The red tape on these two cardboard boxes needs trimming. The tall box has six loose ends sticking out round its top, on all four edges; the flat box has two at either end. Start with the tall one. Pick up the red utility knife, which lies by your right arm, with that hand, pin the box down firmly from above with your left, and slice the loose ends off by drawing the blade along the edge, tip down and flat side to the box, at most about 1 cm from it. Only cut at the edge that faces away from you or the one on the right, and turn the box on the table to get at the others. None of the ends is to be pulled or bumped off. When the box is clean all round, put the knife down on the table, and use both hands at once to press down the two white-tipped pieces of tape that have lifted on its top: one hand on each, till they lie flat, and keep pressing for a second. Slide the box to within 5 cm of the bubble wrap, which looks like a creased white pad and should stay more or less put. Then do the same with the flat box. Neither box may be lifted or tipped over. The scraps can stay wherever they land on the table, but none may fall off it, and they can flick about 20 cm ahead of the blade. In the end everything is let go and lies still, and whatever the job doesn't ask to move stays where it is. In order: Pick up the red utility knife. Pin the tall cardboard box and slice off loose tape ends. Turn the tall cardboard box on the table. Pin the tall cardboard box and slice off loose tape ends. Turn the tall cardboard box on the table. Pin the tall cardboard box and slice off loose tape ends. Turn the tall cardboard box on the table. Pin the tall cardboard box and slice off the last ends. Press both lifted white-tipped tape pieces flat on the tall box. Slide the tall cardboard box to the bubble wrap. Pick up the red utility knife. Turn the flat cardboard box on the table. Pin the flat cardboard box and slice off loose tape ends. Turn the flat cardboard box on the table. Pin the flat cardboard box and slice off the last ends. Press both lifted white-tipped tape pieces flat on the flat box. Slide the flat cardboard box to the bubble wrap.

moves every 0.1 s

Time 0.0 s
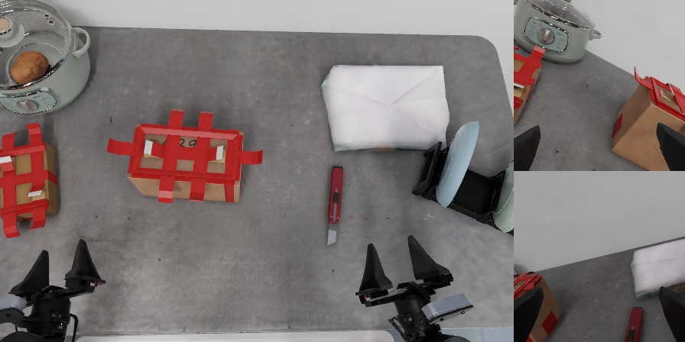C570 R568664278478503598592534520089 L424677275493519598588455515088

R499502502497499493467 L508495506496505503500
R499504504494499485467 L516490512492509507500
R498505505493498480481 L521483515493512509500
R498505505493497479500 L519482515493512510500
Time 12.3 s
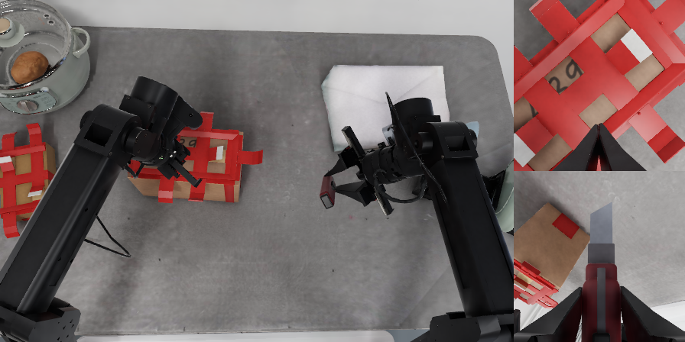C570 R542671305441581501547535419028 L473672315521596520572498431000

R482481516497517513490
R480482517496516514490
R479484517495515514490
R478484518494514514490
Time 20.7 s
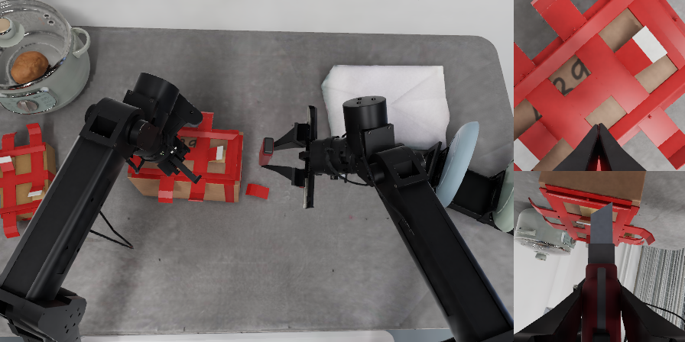C570 R510657311415551513496519402028 L471675318519597518573498432000

R494501500 L481501530506499501500
R495501500 L483499532508499501500
R495501500 L483499534508499501500
R494501499 L482500536508499501500
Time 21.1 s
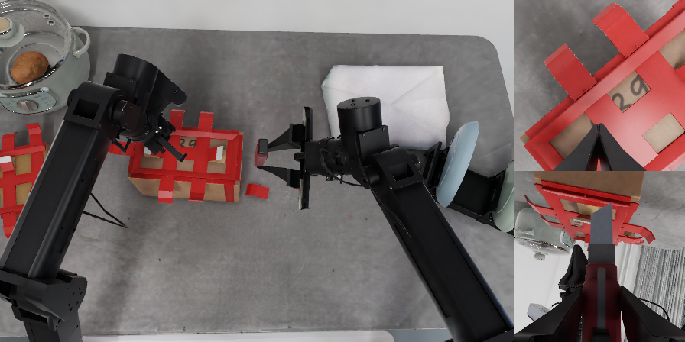C570 R508657310415551513496519402028 L464676330518595526574504433000

R496501500 L486501524506500501500
R496501500 L487500524506500501500
R495502500501502499490 L486499530507500500500
R494502500 L482500535507499500500
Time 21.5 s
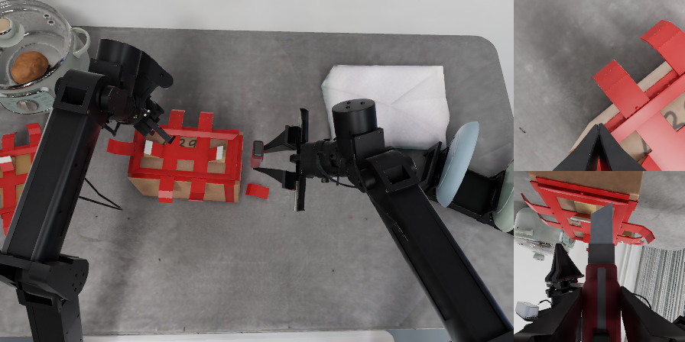C570 R506658310415551514496519402028 L458676340518592534575510434000

R496501501 L487501524505499500500
R495501501 L493513513500500501500
R493501500 L497523510497501502500
R491501499 L497534506493501502500
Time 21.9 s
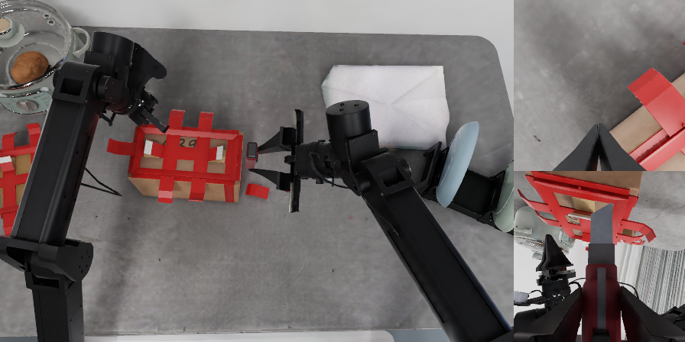C570 R504658309415551514496520402028 L454682346516593533575510434000

R492501499 L497539500490501503500
R495501500 L499525498493501502500
R498501501 L497512488493501502500
L494503480492501502500
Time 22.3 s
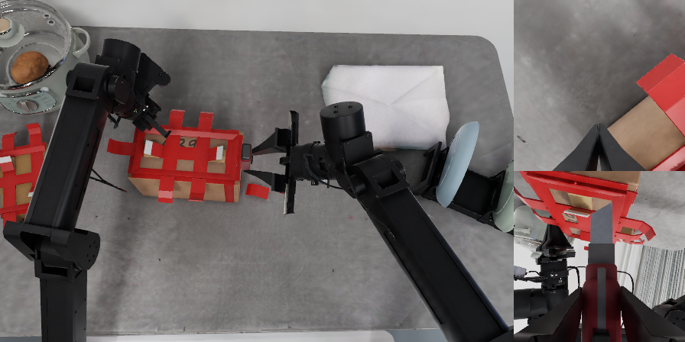C570 R503658309415551514496519402028 L453690345515596525574506433000

L485501471488502502500
L478501462483502502500
L480502467485502502500
L483502465486502502500
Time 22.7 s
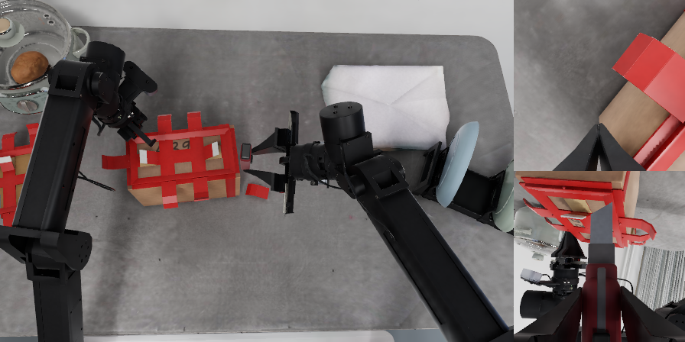C570 R502658309415551515495520402028 L447689336514598513573498431000

L484501461487502502500
L488501465489502501500
L490501464490502500500
L491501461490502500500
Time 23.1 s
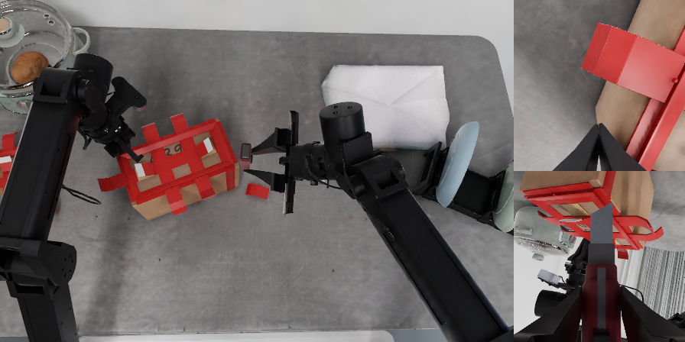C570 R502658309416551515495520402028 L442689325513599502572492431000

L494500467491502500500
L497500466495501499500
L499500460497501499500
L500499466497501499500
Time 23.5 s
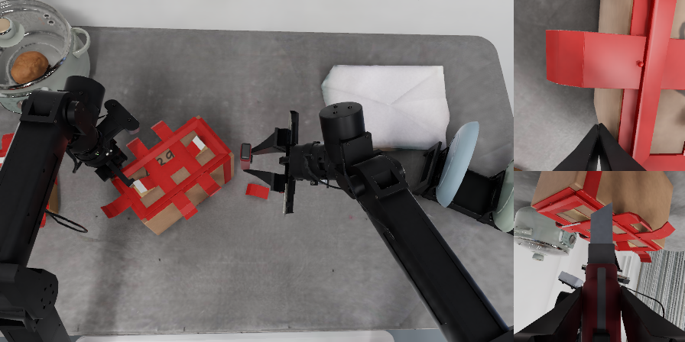C570 R502658309416551515495520402028 L440689312513599497571488431000

L504499470500500499500
L506500465502500499500
L507500468
L510500469501500499500
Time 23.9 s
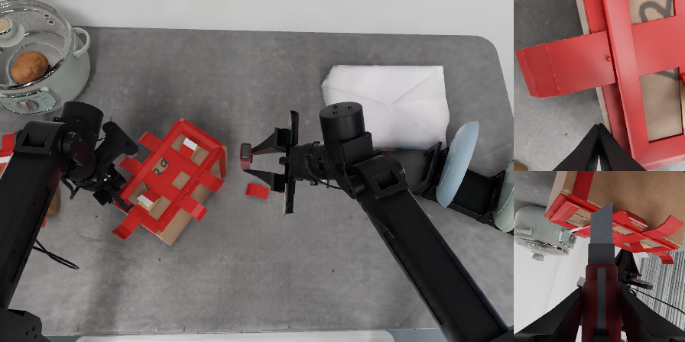C570 R502658309416551515495520402028 L441688302513599500571491430000

L513500467502499499500
L513499469
L516500471501500498500
L519500468503499499500
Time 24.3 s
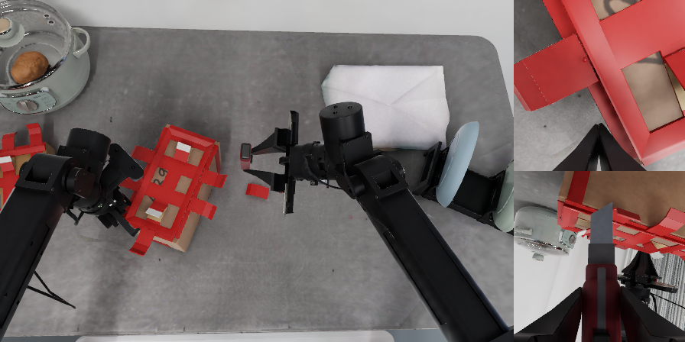C570 R502658309416551515495520402028 L445688291512599504572495431000

L517500475
L517500480
L517501478501499499500
L513492482
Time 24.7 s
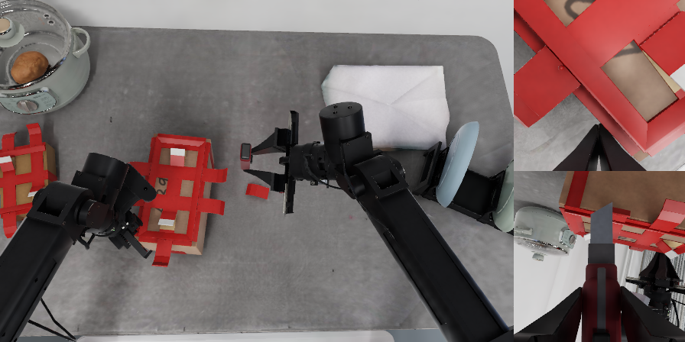C570 R502658309416551515495520402028 L451688284511599506572497430000

L504484491
L498472499
L496464500
L496470499
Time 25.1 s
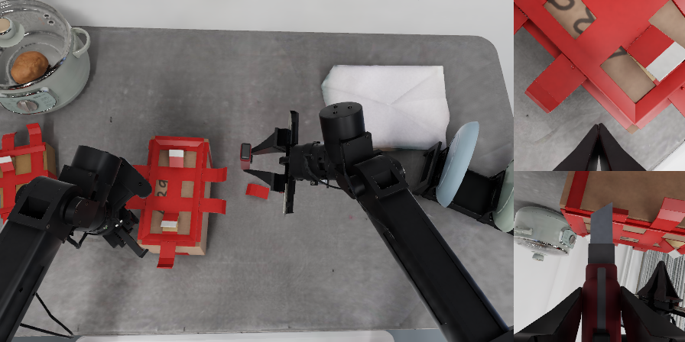C570 R502658309416551515495520402028 L451677284513599508572496431000

L506484508502500497500
L517493520507500494500
L522496527510499492500
L516496519508499494500
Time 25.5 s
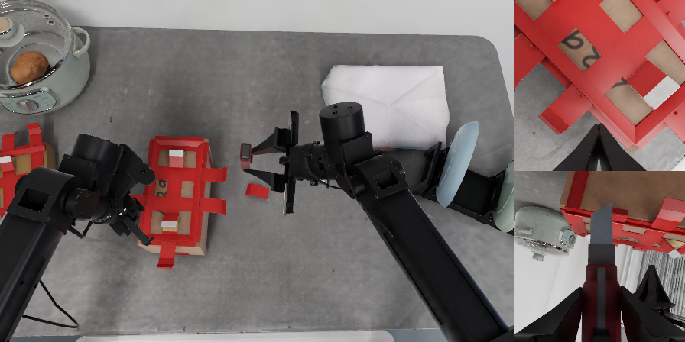C570 R502658309416551515495520402028 L455675290518597514572496431000

L513496516506499495500
L513497516506499495500
L514497517506499495500
L512497514506499496500
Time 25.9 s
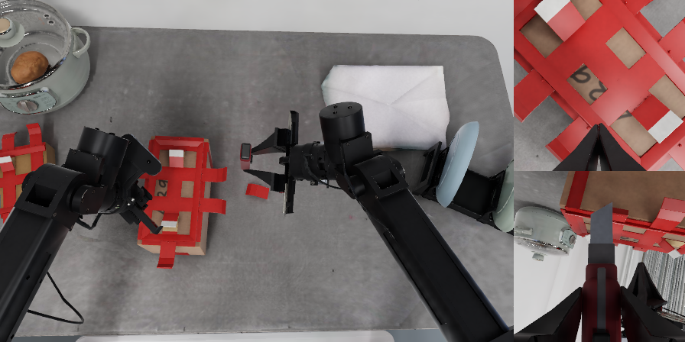C570 R502658309416551515495520402028 L459674296523595521572498431000

L510497511505500497500
L508497509504500497500
L507498508503499497500
L507498508503499497500
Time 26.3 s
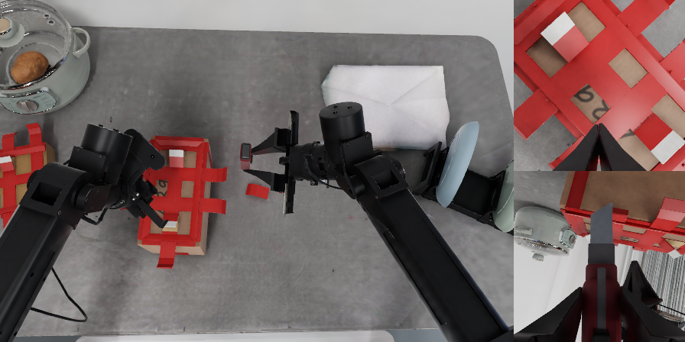C570 R502658309416551515495520402028 L462674299526593525573498431000

L507498507503500498500
L507498507503500498500
L505497506502500498500
L503497504
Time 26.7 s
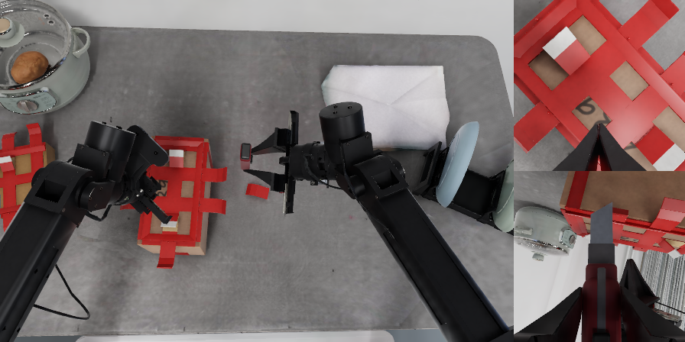C570 R502658309416551515495520402028 L463674301527593526572499431000

L502498502
L501498501
L501498501
L501498501
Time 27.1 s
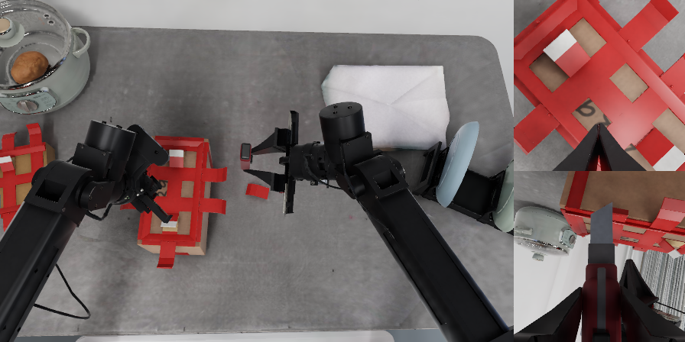C570 R502658309416551515495520402028 L464674302527592527572498431000

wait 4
L499510503
L498521506
R489501510 L497524504
R478503520499498501490 L498520503
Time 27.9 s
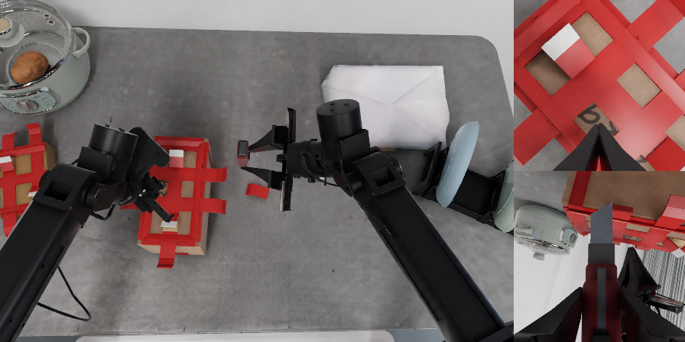C570 R500658311415551515495520402028 L463679303528592527573498431000

R480504518 L499513502
R482508514499498500490 L495519495497500503500
R480508514 L490526488493499506500
R480514511 L485532482489499509500
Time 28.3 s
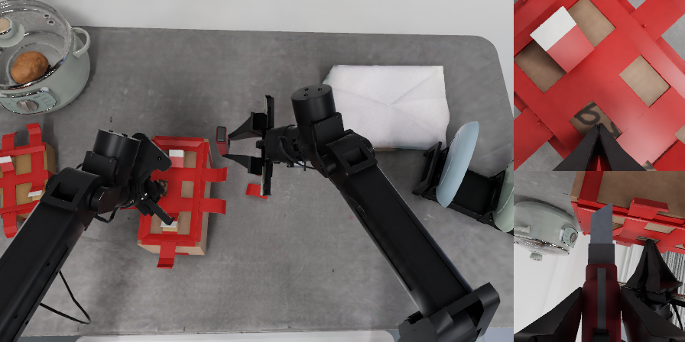C570 R492661316415551512498519402028 L463683302527592526573498431000

R482519507 L480538476485498512500
R488513505 L480537477485498512500
R489515503 L481533477486498511500
R489518502 L481533477486498511500
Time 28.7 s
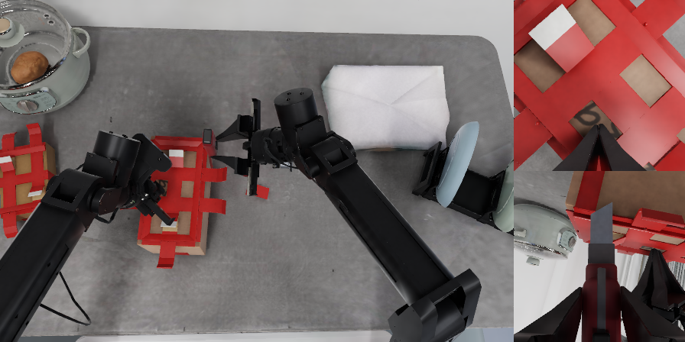C570 R487666317415551512498520402028 L463684302527592527573498431000

R491517497 L481532478486499511500
R493512492 L481532478486499511500
R496504488 L481532478486499511500
R498498485 L481532477486499511500
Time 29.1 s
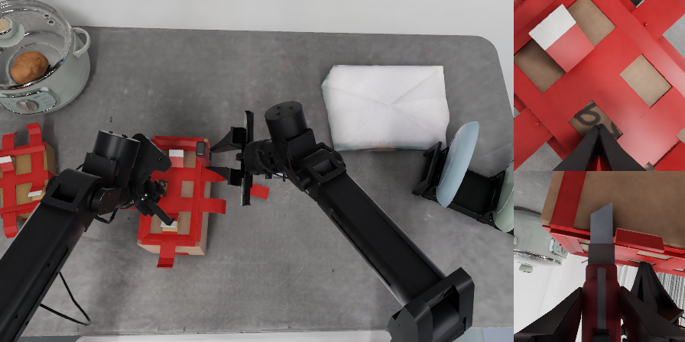C570 R485671314415552512497519402028 L463684302528592527573498431000

R499498483 L481533477486499511500
R498499480 L481532478486498511500
R496499477498498501490 L482532478487498511500
R496499479 L481532478486499511500
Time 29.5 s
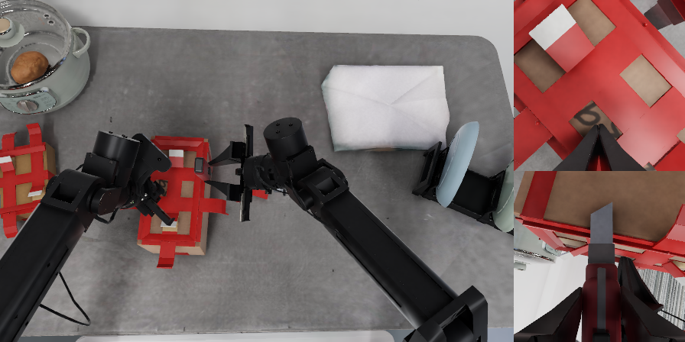C570 R484670306415552512498519402028 L463684302528592527573498431000

R498499482 L481532478486499511500
R499500483 L481533477486499512500
R499500483 L481532477486498512500
R499499483 L481532478486498512500
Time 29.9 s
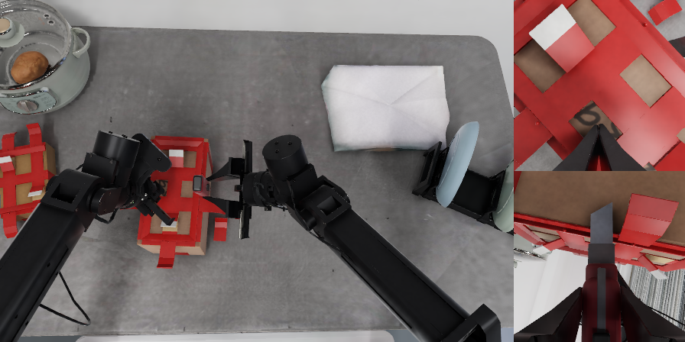C570 R484670299415552512498519402028 L463684302528592527573498431000

R499499483 L480533478486498512500
R499500482 L480533478486498512500
R497500478 L481532478486498512500
R496500475498498501490 L481532478486498512500
